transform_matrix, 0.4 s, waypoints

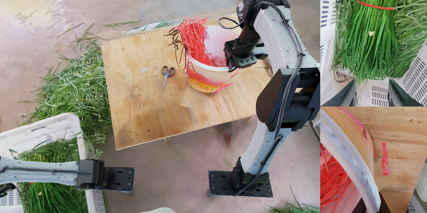R 367 -207 669, 4 8 -100, -93 -37 -7, 8. L -51 669 387, 0 -2 -100, 67 -75 1, 33. Camera -87 3 1220, 47 6 -88, 4 -100 -4
right matrix: 0.370 -0.928 0.041 0.367 -0.927 -0.366 0.081 -0.207 -0.060 -0.068 -0.996 0.669; gripper: 0.008
left matrix: 0.746 0.665 0.004 -0.051 0.665 -0.746 -0.015 0.669 -0.007 0.014 -1.000 0.387; gripper: 0.033

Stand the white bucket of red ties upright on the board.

right matrix: 0.348 -0.931 0.111 0.390 -0.938 -0.346 0.039 -0.202 0.002 -0.118 -0.993 0.647; gripper: 0.000
left matrix: 0.746 0.666 0.003 -0.050 0.666 -0.746 -0.015 0.669 -0.007 0.013 -1.000 0.388; gripper: 0.034
